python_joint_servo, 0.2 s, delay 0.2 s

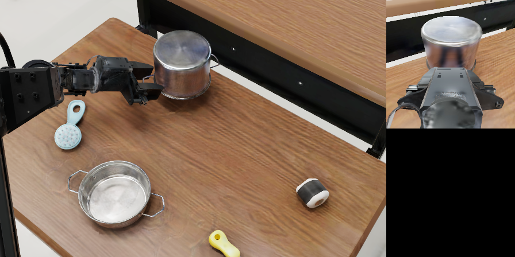R joints 45 40 1 -82 61 128, 401 208 53, 80 -41 -43, -46 -89 0, 36. Camera 26 -165 610, 49 37 -79, 61 -80 0
arm.servo_j([0.787, 0.705, 0.024, -1.433, 1.059, 2.230])
arm.gripper.move(0.036)

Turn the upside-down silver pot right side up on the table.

arm.servo_j([0.797, 0.702, 0.063, -1.452, 1.187, 2.290])
arm.gripper.move(0.000)
